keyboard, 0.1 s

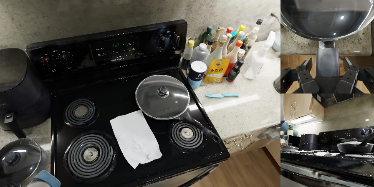R -461 802 83, -9 96 27, 96 0 29, 67. Camera 847, 1 80 59, 100 -1 0

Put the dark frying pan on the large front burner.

> r11 x1
